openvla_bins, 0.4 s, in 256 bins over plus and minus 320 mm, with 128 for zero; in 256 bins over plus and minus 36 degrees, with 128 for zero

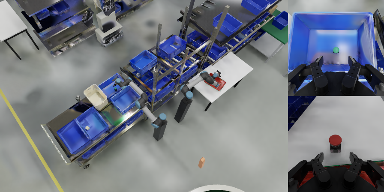R 1424 -409 4021, 48 -13 87, 72 62 -31, 72. L -468 -191 3500, -26 17 95, 76 -57 30, 68. Camera 3835, 1 -45 -89

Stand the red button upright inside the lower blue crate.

131 127 134 128 128 128 189 128 128 128 128 128 128 204
